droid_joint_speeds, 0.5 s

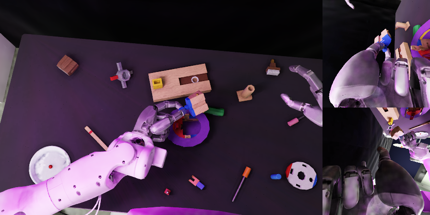R joints 95 -79 -16 101 -91 -40 16, 501 -239 316, 59 61 -53, -65 -5 -76, 62, tips -55 -60 201, -52 -135 202, -24 -78 97, -4 -79 90, 16 -86 80. L joints 36 -44 30 114 -32 -46 -23, 446 11 175, 41 -91 -9, 51 31 -80, 11, tips -40 90 190, -40 109 191, -24 82 99, -5 83 92, 16 87 82. Camera 238 50 953, 26 3 -97, 11 -99 0

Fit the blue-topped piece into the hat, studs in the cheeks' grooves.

[0.00, 0.01, -0.01, 0.00, 0.00, -0.02, 0.00, 0.31, 0.000, 0.000, 0.000, 0.000, 0.000, 0.000, 0.000, 0.000, 0.000, 0.000, 0.000, 0.000, 0.000, 0.000, 0.000, 0.07, 0.03, -0.06, -0.04, -0.07, 0.03, 0.05, 1.00, 0.000, 0.000, 0.000, 0.000, 0.000, 0.000, 0.000, 0.000, 0.000, 0.000, 0.000, 0.000, 0.000, 0.000, 0.000]
